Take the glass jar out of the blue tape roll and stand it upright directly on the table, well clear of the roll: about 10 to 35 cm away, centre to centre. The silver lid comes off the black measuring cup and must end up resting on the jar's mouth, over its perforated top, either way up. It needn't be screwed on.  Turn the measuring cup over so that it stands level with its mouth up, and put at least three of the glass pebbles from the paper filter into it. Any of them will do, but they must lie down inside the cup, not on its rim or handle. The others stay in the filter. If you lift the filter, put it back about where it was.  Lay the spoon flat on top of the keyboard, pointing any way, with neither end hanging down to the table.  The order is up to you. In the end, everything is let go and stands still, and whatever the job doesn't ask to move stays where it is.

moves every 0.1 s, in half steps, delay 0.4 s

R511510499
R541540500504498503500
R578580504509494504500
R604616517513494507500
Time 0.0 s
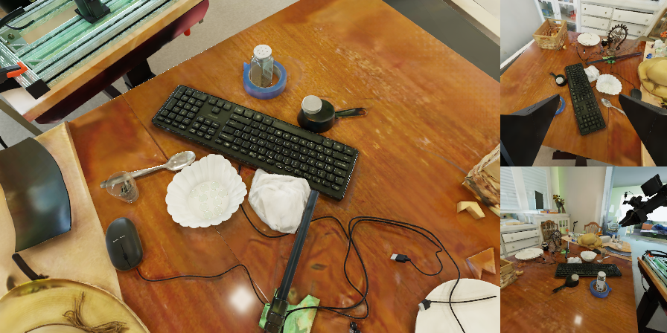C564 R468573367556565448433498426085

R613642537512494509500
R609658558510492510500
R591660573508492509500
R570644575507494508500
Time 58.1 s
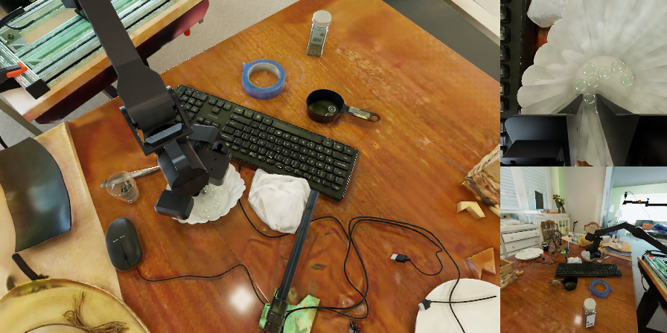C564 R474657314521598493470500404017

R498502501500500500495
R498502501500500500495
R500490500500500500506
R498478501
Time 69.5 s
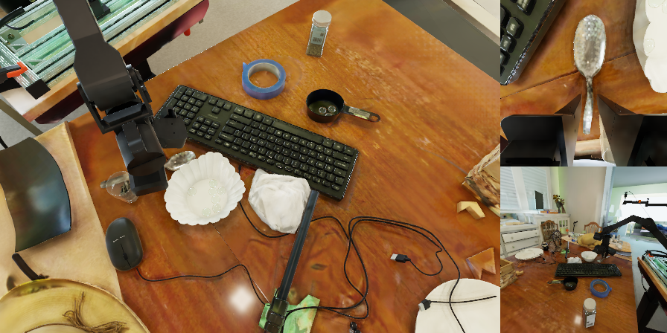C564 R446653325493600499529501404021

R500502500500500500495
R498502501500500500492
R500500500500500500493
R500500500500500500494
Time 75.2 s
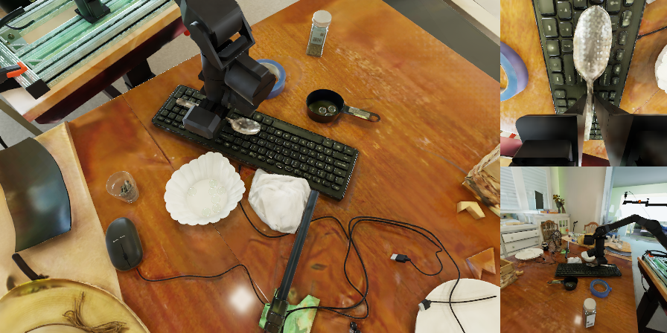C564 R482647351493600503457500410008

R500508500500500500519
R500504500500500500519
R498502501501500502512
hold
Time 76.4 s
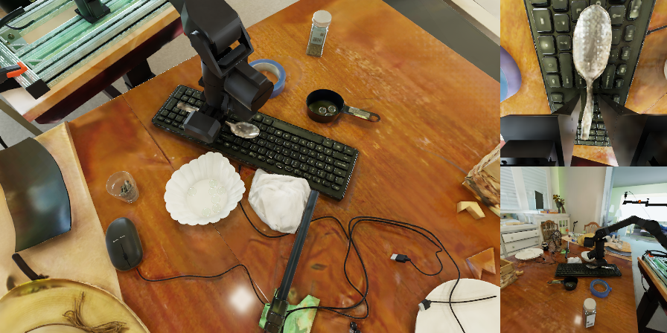C564 R482650351493600503457500410031

R500494500
hold
hold
hold
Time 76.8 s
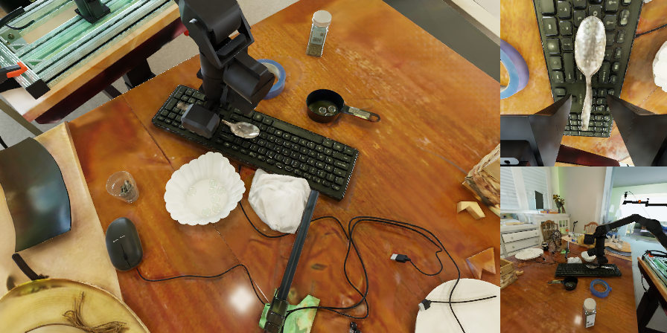C564 R482645352493600504457500410050

hold
R501494497498500497500
R503480496492504491500
R503458498486510483500
R503440498480516477500
R500428500476520470500
R494422506476520465500
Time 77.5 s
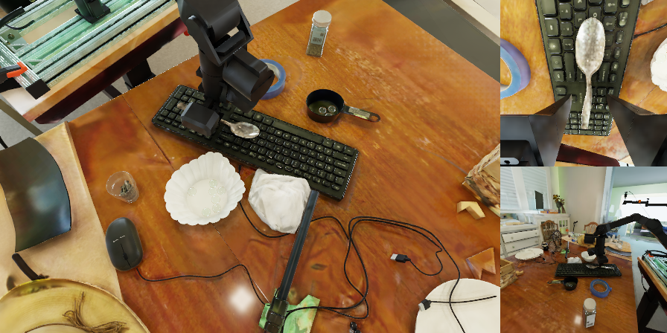C564 R482643351494600502457500410050

R488422511475522464500
R486426515477520463500
R482434517479518463500
R480446518482516469500
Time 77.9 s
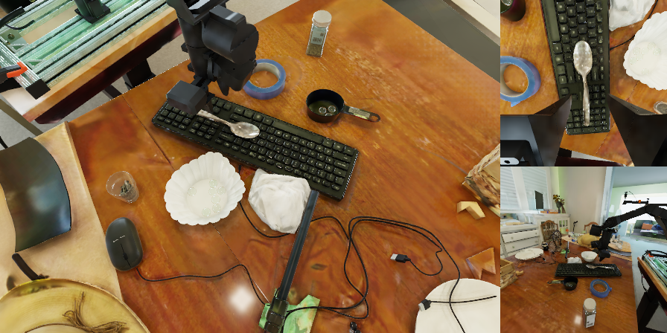C564 R482631351511599488447495415050

R484460516487512477500
R490476510492508486500
R496490505496502493500
hold
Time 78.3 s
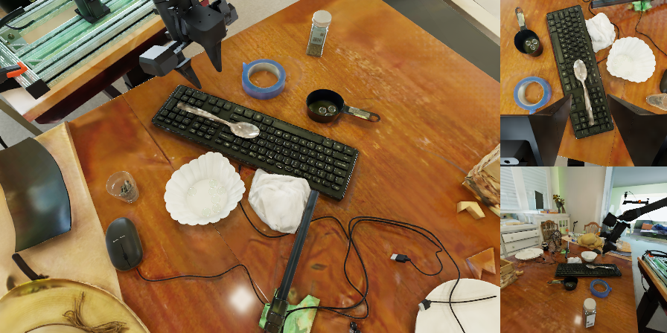C564 R479617354532590470435497424050

hold
hold
hold
hold
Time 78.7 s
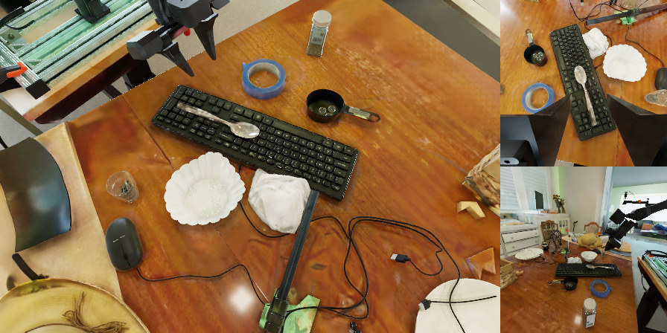C564 R478613355538585464432499427050

hold
hold
hold
hold
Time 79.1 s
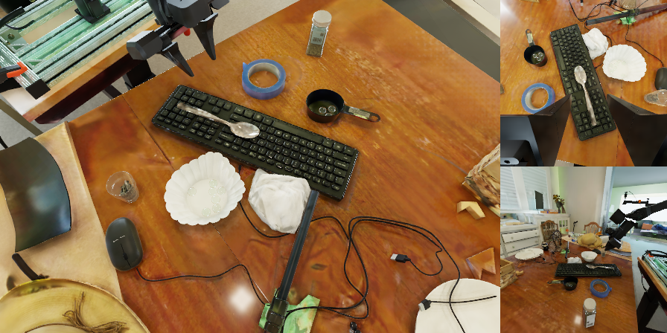C564 R477613355538585464431500427050

hold
hold
hold
hold
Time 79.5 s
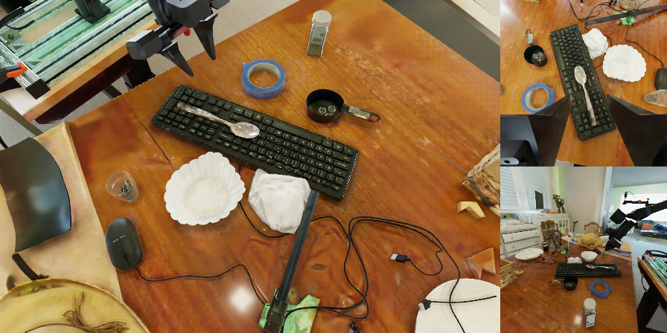C564 R477613355538585464431500427050

hold
hold
hold
hold
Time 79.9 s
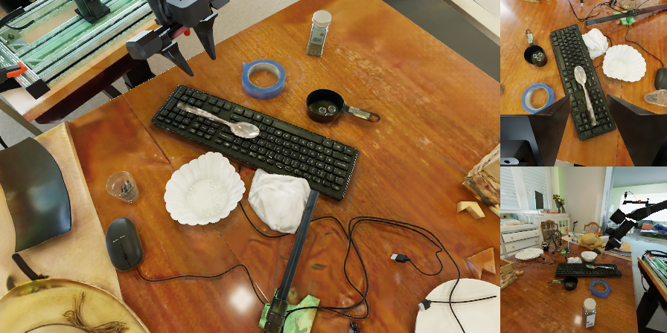C564 R477613355538585464431500427050

done
